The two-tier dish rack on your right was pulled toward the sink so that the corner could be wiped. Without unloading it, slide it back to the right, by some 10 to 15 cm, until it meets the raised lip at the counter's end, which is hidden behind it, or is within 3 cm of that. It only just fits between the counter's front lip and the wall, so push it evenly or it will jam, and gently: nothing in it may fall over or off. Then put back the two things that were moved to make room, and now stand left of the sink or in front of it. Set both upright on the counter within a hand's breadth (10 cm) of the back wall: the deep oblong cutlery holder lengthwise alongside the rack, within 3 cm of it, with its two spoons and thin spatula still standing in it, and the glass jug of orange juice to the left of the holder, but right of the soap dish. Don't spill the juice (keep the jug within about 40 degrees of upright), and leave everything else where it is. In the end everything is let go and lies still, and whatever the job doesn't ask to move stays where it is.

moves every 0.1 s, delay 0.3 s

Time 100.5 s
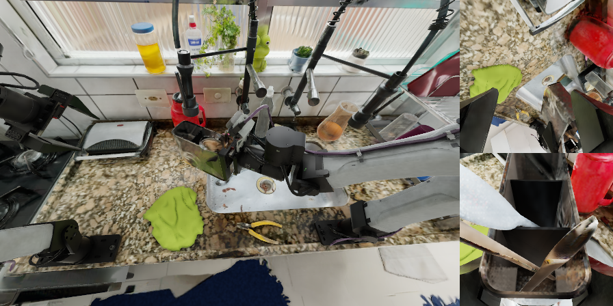C553 R492593322413514547548501588063 L408580326514590541537456582086

R545527507498499494490 L500503499
R534529504498499493490 L500503499
R533530502497499492490 L500502499
R536534501496498491490
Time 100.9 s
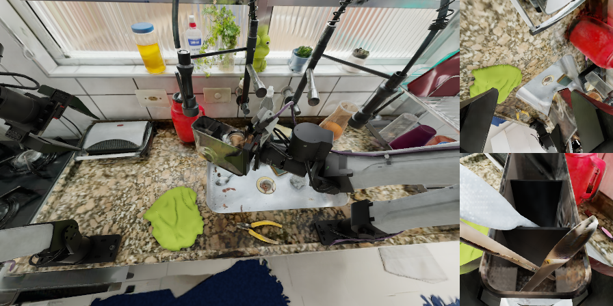C553 R506592325414511549550501587063 L408580326514590541537457582086

R544538504495499490490
R536540503494499489490
R534541500493499489490
R536544498492498489490
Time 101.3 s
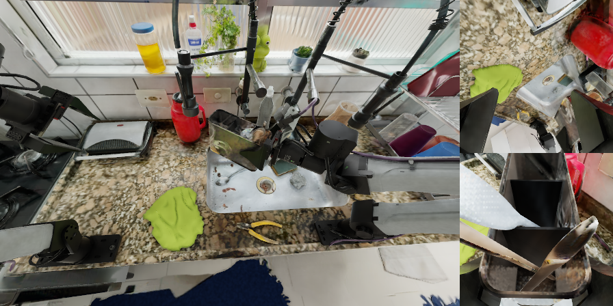C553 R517589329414506551551500586063 L408580326514590541537457583086

R544546499492499489490
R535544500491499489490
R532544497490498489490
R533546495489498490490
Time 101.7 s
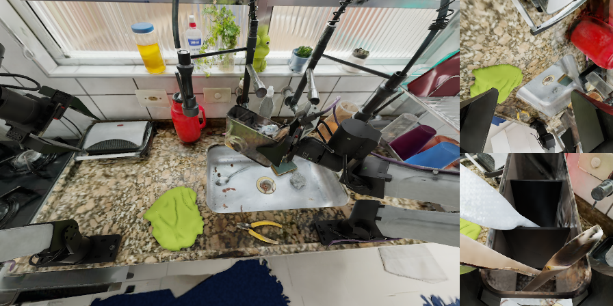C553 R527588331415504553553499585063 L408580326514590541537457583086

R540548495488499490490
R532547495488499491490
R529547493486498491490
R531549492485498492490
